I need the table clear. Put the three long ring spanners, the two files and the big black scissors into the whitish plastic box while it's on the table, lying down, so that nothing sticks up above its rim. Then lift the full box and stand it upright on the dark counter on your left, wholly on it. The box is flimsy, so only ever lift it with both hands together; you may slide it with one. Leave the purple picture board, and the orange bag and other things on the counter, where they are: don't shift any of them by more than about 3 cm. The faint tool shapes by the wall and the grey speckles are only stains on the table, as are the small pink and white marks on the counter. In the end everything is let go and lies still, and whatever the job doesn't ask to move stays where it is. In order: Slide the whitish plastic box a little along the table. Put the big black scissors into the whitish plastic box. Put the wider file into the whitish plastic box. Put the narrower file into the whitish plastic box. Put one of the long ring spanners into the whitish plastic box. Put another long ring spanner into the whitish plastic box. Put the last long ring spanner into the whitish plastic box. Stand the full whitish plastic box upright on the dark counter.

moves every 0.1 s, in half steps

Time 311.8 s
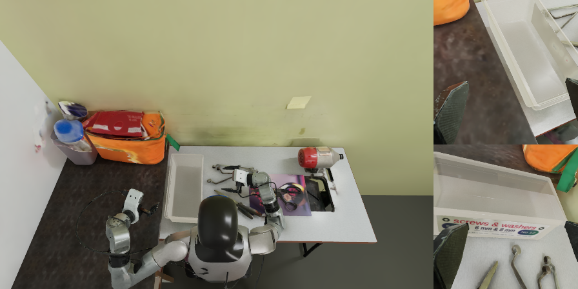C555 R507727359408535518508474596083e564734315 L436716332533560573592495462082e427708265

R385504465541438462500e461456578
R397512462544440459500e459450571
R410520460545440455500e457446564
R426528460548444452500e457442558
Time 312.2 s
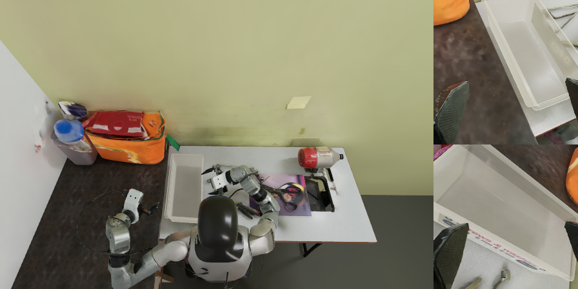C555 R487729352419558495461453579083e556725329 L436716332533560573592495462082e427708265

R444534466549446450500e457438550
R458538474551450451500e458438541
R471538485551454451500e458436535
R485538493551458451500e460438529
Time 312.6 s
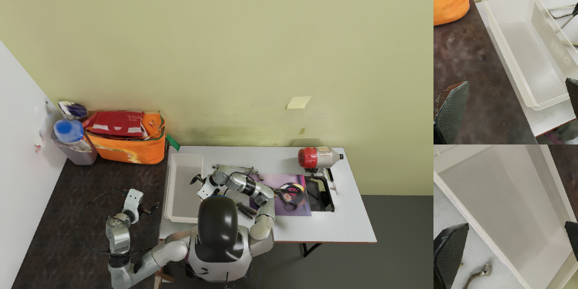C555 R481735347439579492430451552083e549715336 L436716332533560573592495462082e427708265

R496534505549462450500e461438524
R506528514548466452500e463440518
R512522523545470455500e467442513
R516516528544474459500e470448508
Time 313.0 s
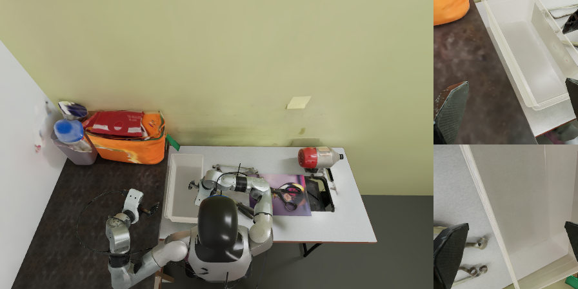C555 R482742349468594508408467519083e543705339 L436716332533560573592495462082e427708265

R517510533539476462500e474452504
R518502535535480467500e476456503
R517496534532484472500e479462500
R514490529528488477500e484468499
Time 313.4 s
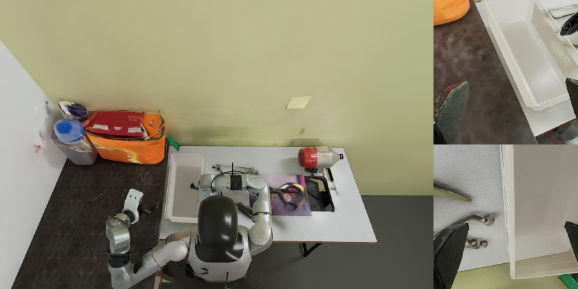C555 R486745353486597522401485503083e539698340 L436716332533560573592495462082e427708265

R507488525522492484500e485474500
R502486520516494490500e490482499
R498486514511496497500e494488500
R493484510508498500500
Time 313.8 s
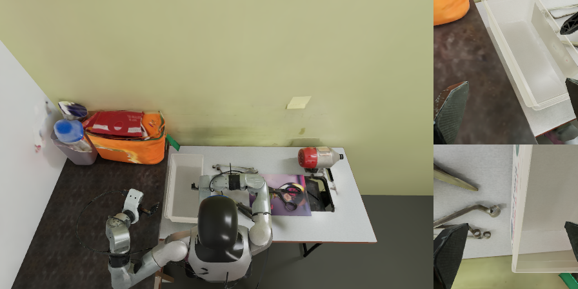C555 R488745355491596527400491500083e538696340 L436716332533560573592495462082e427708265

R491482508508498502500
R491480508508498502500
R491480508508498502500
R494486506
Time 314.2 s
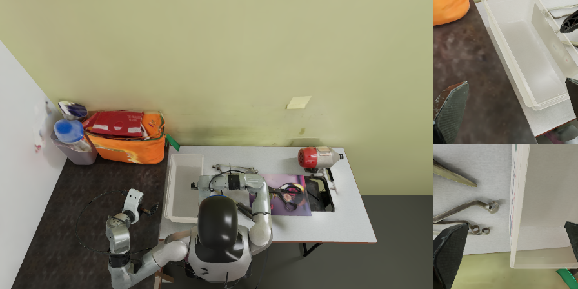C555 R487744356491595529400491499083e538696340 L436716332533560573592495462082e427708265

R495492503
R497494501
R497496501
hold
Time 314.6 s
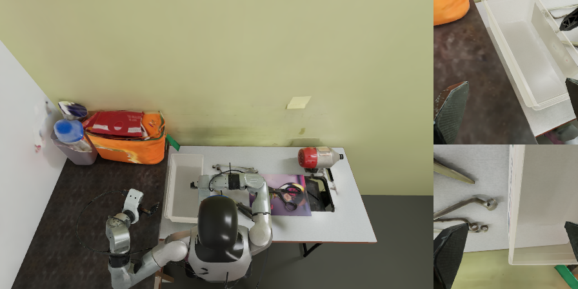C555 R487743356490595530401490499083e538695340 L436716332533560573592495462082e427708265

hold
hold
R499510504500500500468
R498522508500500500468
R498532512499500497482
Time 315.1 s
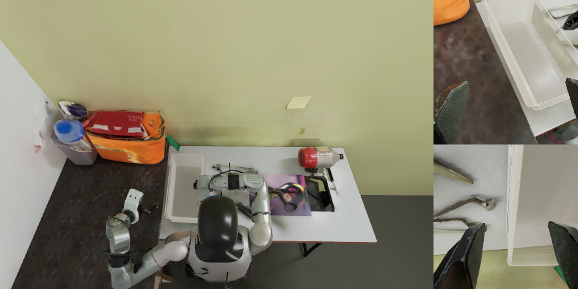C555 R486745357490595530401490498052e537696340 L436716332533560573592495462082e427708265

R500534513
R500534513498500499489e492500500
R500534513500500500489e494500500
R503536511499500497494
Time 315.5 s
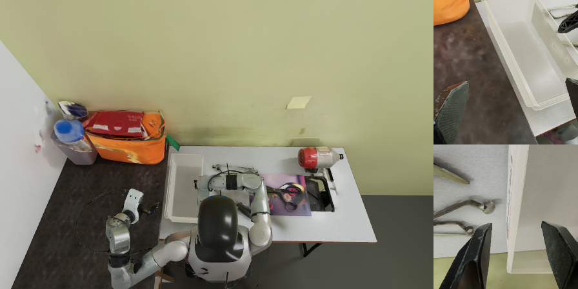C555 R486750359490595531401490497041e536697340 L436716332533560573592495462082e427708265

R501538509496502499494
R501538509498502499494
R501534511
R502522507501500498465
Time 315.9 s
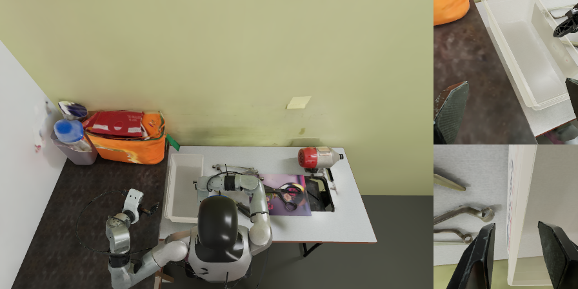C555 R485755361490595530401490498028e534699340 L436716332533560573592495462082e427708265

R505514506499500497465
R504508501499500497480
R504508499498500499491
R504508499498500499491
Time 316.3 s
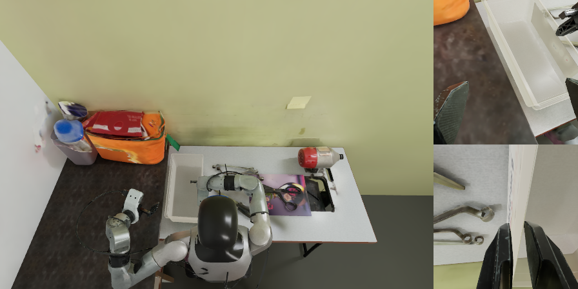C555 R485755361490595530400490498010e534700340 L436716332533560573592495462082e427708265

R503508497498500499490
R509508486
R513508477498496499490
R516508467498492499490
R513508464497490497490
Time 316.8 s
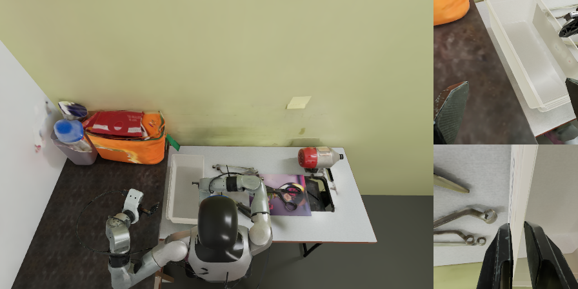C555 R487755359489594531401489497010e537700340 L436716332533560573592495462082e427708265

R512508462497490497491
R514510462497492497491
R514510462498492499491
R511508464496494499491
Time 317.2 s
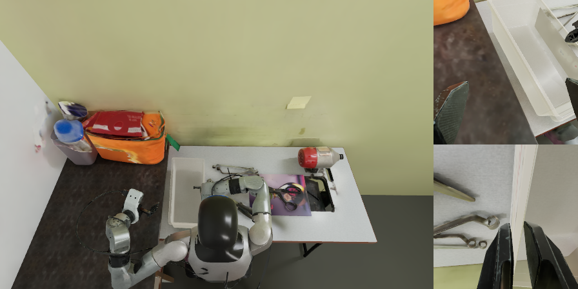C555 R489755354488594531401489493010e539700340 L436716332533560573592495462082e427708265

R511508466496494499491
R510508474497496497519
R507508483497496497519
R505506491499498497514
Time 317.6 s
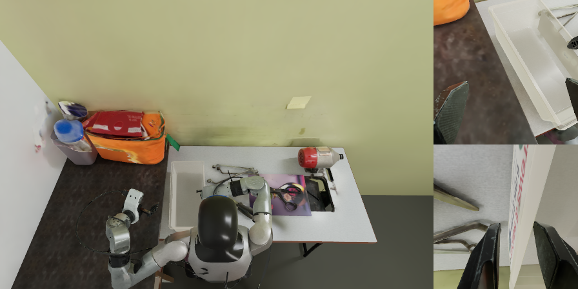C555 R490756351488595529401490491027e540700340 L436716332533560573592495462082e427708265

hold
hold
hold
hold
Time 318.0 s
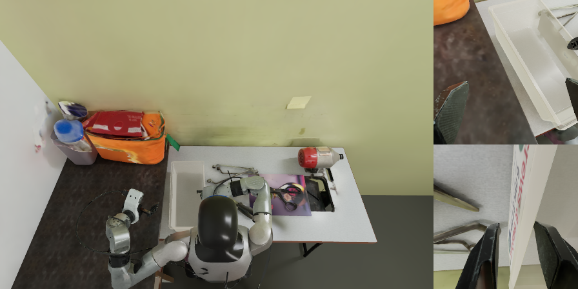C555 R490756350488595529401490491028e541700340 L436716332533560573592495462082e427708265

R500476500500500500519
R500450500500500500519
R499430497497500501529
R497428495496500501520
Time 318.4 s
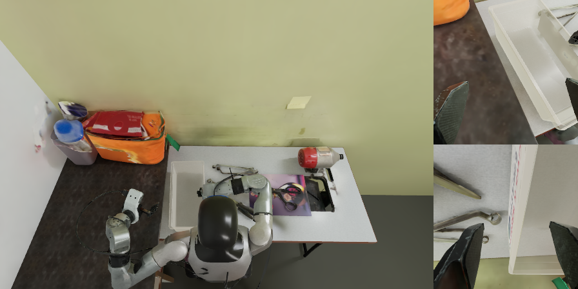C555 R490748351488595530401491491060e541696340 L436716332533560573592495462082e427708265

R497452495496500501510
R495478494e499476497
R497494497e499484497
hold
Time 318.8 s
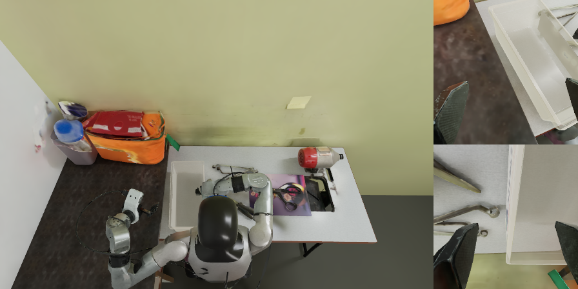C555 R490744351489595529401491490065e541692339 L436716332533560573592495462082e427708265

hold
hold
hold
hold
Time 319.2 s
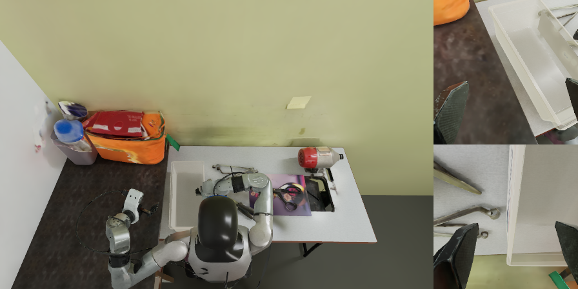C555 R490744350489595529401491491065e541692339 L436716332533560573592495462082e427708265

hold
hold
hold
R507502511500508500500e506500500
R527508535495530503500e517506499
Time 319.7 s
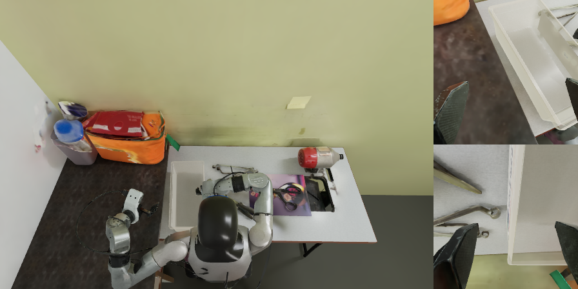C555 R491744352489595529401490494065e542692339 L436716332533560573592495462082e427708265

R560518569490562505500e532516499
R601534594484596505500e545524495
R645548606480622504500e555530492
R689558598480640502500e560532487
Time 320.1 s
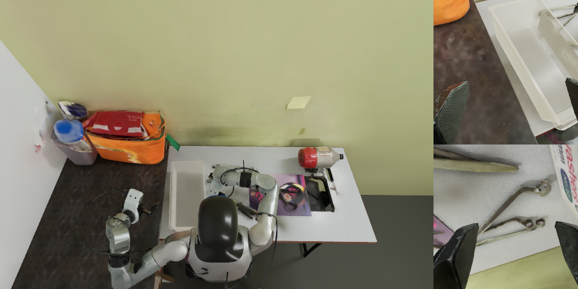C555 R510751368502598522415490552065e550696338 L436716332533560573592495462082e427708265

R728562575482652497500e565532480
R750562538484654491500e562530475
R756554500487650488500e557526472
R741542466490638484500e553522470
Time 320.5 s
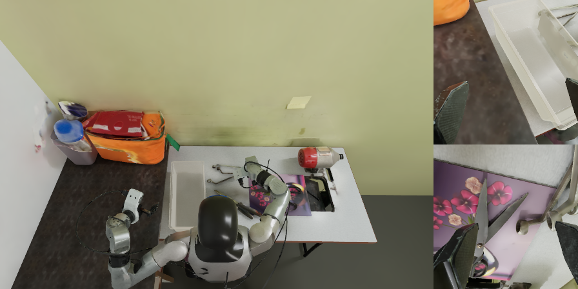C555 R554761373520598501492500600065e562701334 L436716332533560573592495462082e427708265

R708528443493618481500e544518472
R661518439495592484500e532512477
R604508455496558486500e519506485
R549504476496528492500e508504494
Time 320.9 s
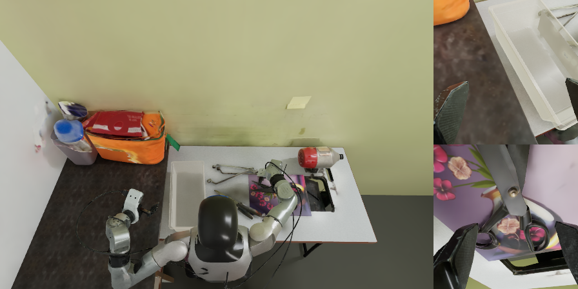C555 R579764365525596487542501591065e567703330 L436716332533560573592495462082e427708265

R520502489497510495500
R513502493
R506502495
R506502495
R506502495
R506500495
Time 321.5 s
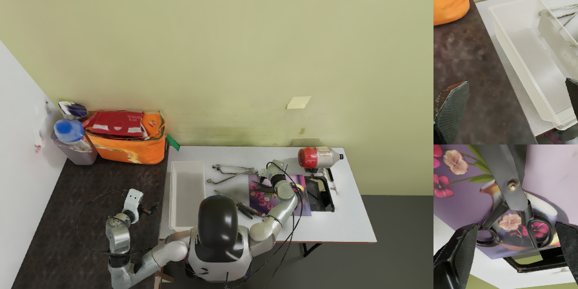C555 R581764365525596486545501589065e568703329 L436716332533560573592495462082e427708265

R505500497
R505500497
hold
hold
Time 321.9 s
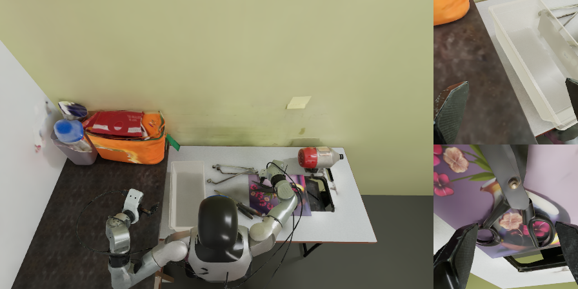C555 R581764364526595485545501589065e568704329 L436716332533560573592495462082e427708265

hold
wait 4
R503512499
R505524497
R509530497
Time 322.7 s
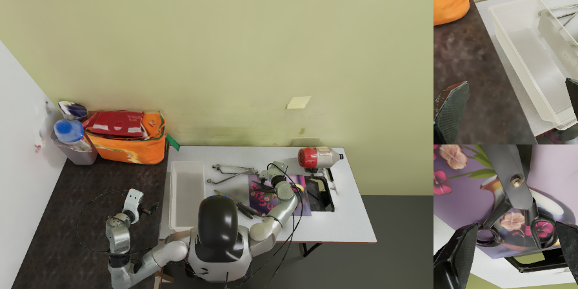C555 R582766363527595484545502589065e568705329 L436716332533560573592495462082e427708265

R506530500
R504522501
R502522501
R502526501
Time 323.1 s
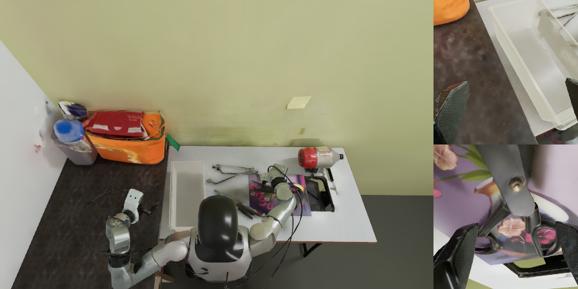C555 R584771363527595485544502590065e567708329 L436716332533560573592495462082e427708265

R503532499
R504530499
R504526499
R504524499
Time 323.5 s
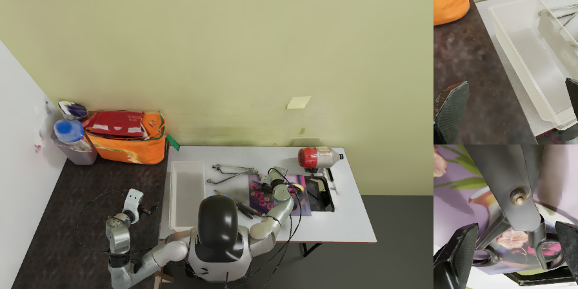C555 R585776362527595485544502590065e566711329 L436716332533560573592495462082e427708265

R502516501502500501460
R499508502502500501460
R496504501501500503460
R496504501501500503467
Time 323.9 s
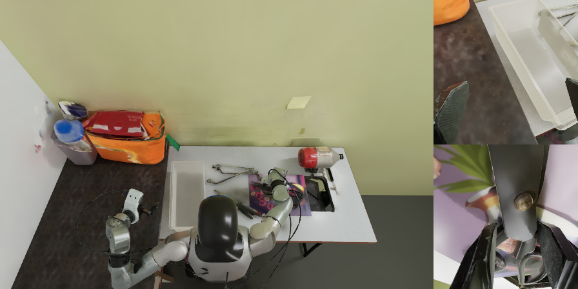C555 R586777362527595485544501590033e566712329 L436716332533560573592495462082e427708265

R496504501501500503468
R497502501501500503468
R496502501501500503468
R497488501
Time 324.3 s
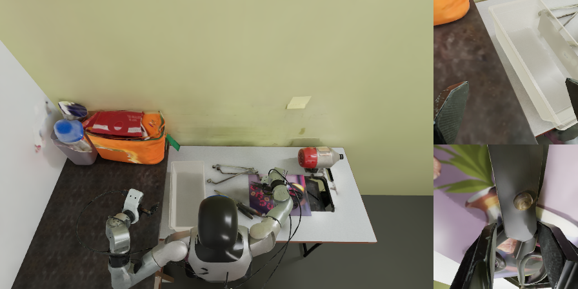C555 R586777362526595486544501590033e566711329 L436716332533560573592495462082e427708265

R497474501
R504434501
R517396505
R524374505
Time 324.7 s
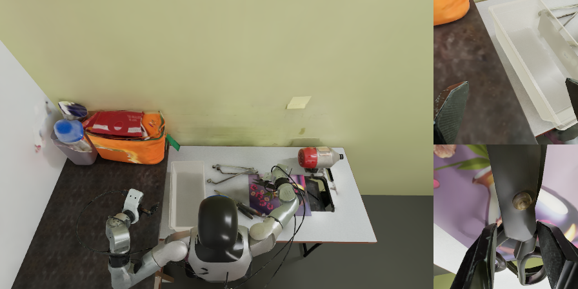C555 R587766362525596486544501590032e570704327 L436716332533560573592495462082e427708265

R518376502
R516378501
R518376502
R515418500
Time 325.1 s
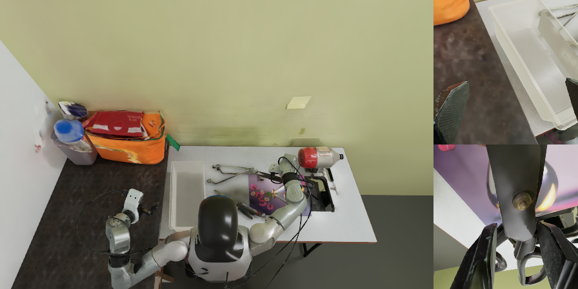C555 R589748363525596486543502590032e572694325 L436716332533560573592495462082e427708265

R509460499
R507486498
R506488500
R506488502
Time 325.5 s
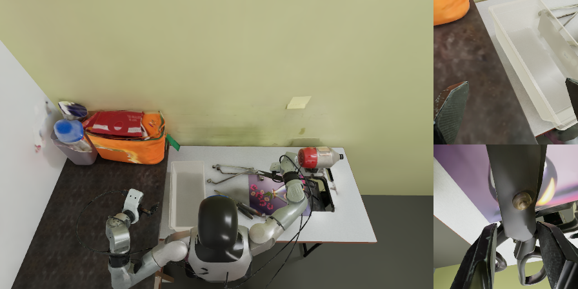C555 R590744362526596485543502590032e573693324 L436716332533560573592495462082e427708265

R506488502
R503488503
R501492503
R501494503
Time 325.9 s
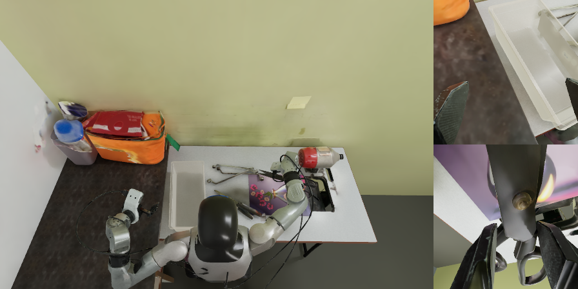C555 R590743362526595486544501590032e573692324 L436716332533560573592495462082e427708265

hold
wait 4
R494500506500496500490e497500503
R474502523502484501490e490500512
R446502546502468501490e478500523
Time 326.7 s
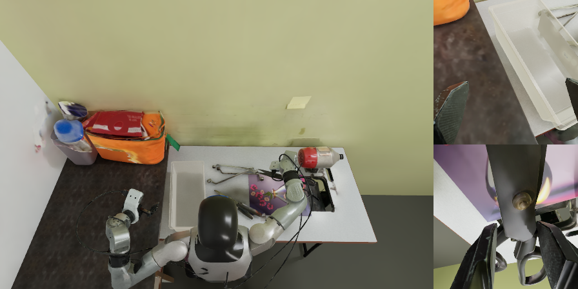C555 R588742365527596488540501592032e571692326 L436716332533560573592495462082e427708265

R412504567504450501490e465500533
R382502578506436502490e452500540
R355496583508424502490e439496542
R325492580510412501490e426494542
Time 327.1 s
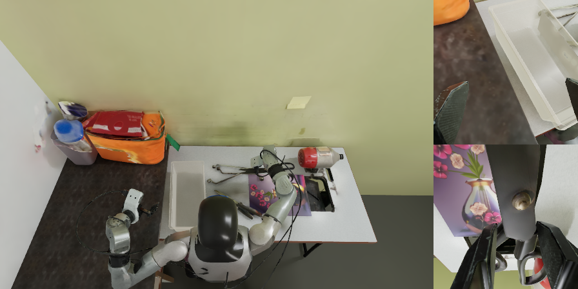C555 R565743379527596502500498600032e561692333 L436716332533560573592495462082e427708265

R298488570512404502490e415490539
R280488547510400501490e406488532
R268488520509396499490e396488524
R266488490509396499490e396486512
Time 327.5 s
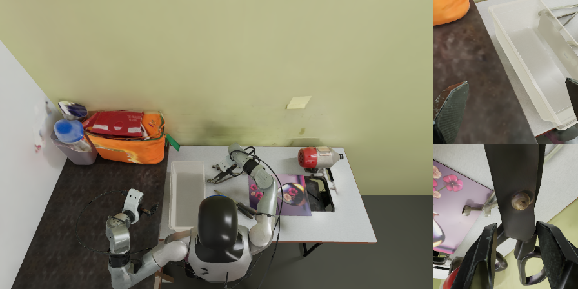C555 R530741386520596521447493584032e546691338 L436716332533560573592495462082e427708265

R277490462507398498490e398486500
R293496438506402495490e400488490
R317504420504410495490e407492482
R346510410502418492490e417494476
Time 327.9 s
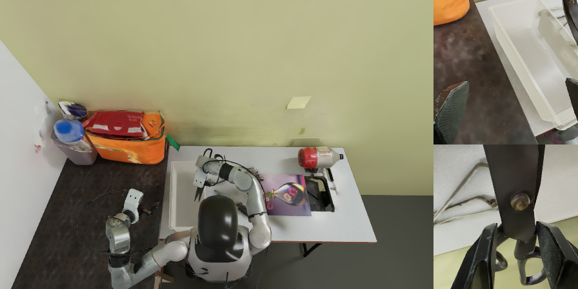C555 R487741374503595532405493530031e526689337 L436716332533560573592495462082e427708265

R379514410500430492490e430496474
R408516419500442492490e444498477
R438516437498458493490e460500481
R466510462499476497490e476500488
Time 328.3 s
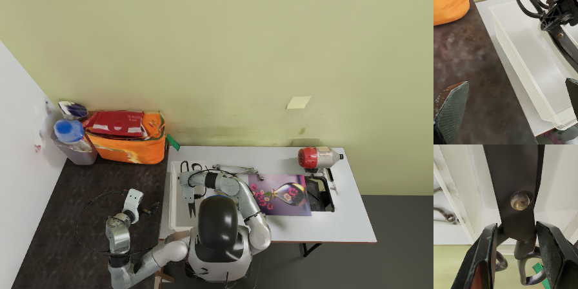C555 R470743360496595532400497494031e516688333 L436716332533560573592495462082e427708265

R488504486498492499490e491500495
R497502495
R501504496
hold
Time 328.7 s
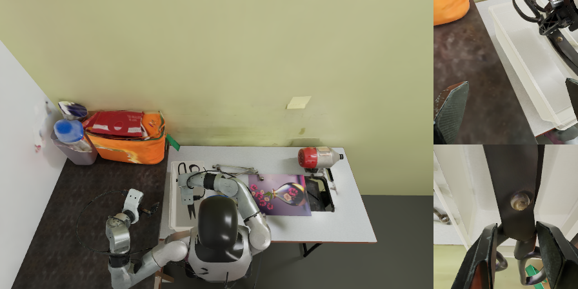C555 R469743359495595532400498492031e515688332 L436716332533560573592495462082e427708265

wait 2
R500514500
R501526498
R500534500
R500536500
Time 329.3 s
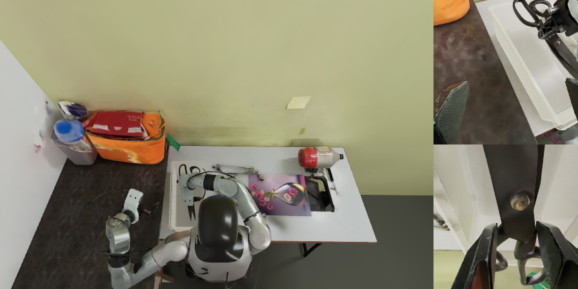C555 R470747358496595530400498492031e514690332 L436716332533560573592495462082e427708265

R499532502
R501530504
R501530504
R501534503
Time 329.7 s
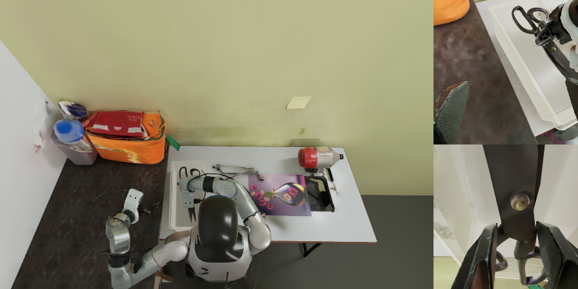C555 R470753358496595530400498492031e514693332 L436716332533560573592495462082e427708265

R499536502
R499530504
R501530504
R501532504
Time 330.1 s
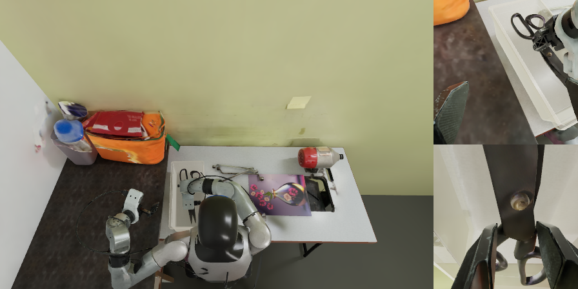C555 R470758358495595530400498493031e513697332 L436716332533560573592495462082e427708265

R501536503
R499534504
R501530504
R501530504
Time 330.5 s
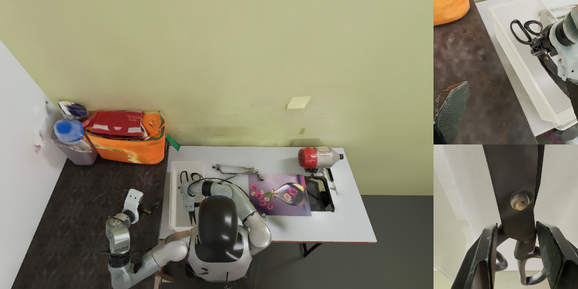C555 R469764358495595530400497493031e512701331 L436716332533560573592495462082e427708265

R501532503
R499536502
R501536503
R501530503500500500490
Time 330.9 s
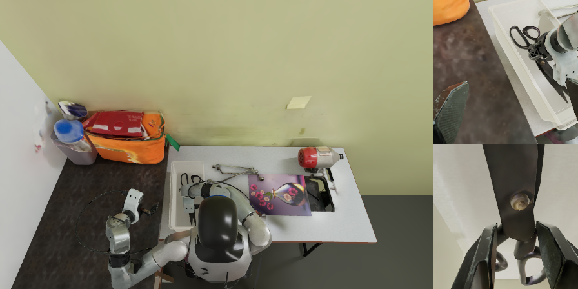C555 R469770358495595530400497493031e511705330 L436716332533560573592495462082e427708265

R501528503
R501528503
R502524501
R502516501
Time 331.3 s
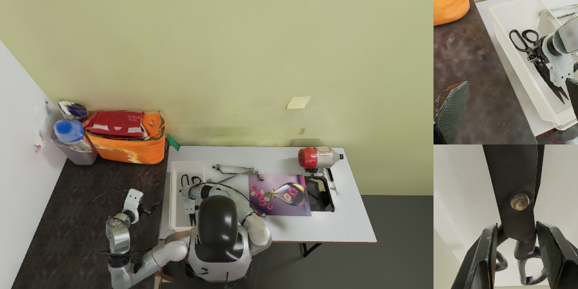C555 R469773358495595530400496494031e510708329 L436716332533560573592495462082e427708265

R502510501503498499514
R501506498501498498513
R501506498501498498510
R502508494
